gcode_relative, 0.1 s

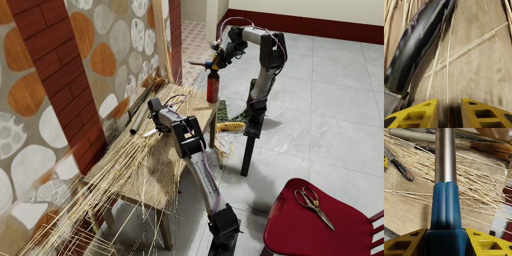R 266 -460 629, 71 36 -60, 42 -91 -4, 30. L 387 -141 422, 2 -58 -81, -100 -8 3, 18. Camera -30 757 1324, 24 -70 -67, -95 -32 0

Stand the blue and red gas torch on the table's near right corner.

T1 G91 G1 X-0.3 Y-0.3 Z-1.7 A-0.3 B0.5 C0.0 S57.9
T2 G91 G1 X0.0 Y-0.3 Z-0.8 A-0.1 B-0.1 C-0.1 S17.5
